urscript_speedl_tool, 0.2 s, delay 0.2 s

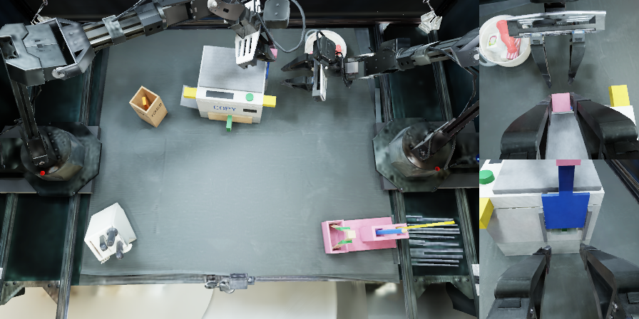R 121 813 443, -92 37 10, 11 0 99, 30. L 79 720 449, 65 76 -7, -11 1 -99, 18. Camera 906, 0 97 25, 100 0 0

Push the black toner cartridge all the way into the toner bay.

speedl(in_tool([0.000, 0.000, 0.000, 0.00, 0.00, 0.00]), a=5) # right
rq_move(126) # right
speedl(in_tool([-0.014, 0.000, 0.016, 0.00, 0.00, 0.00]), a=5) # left
rq_move(255) # left
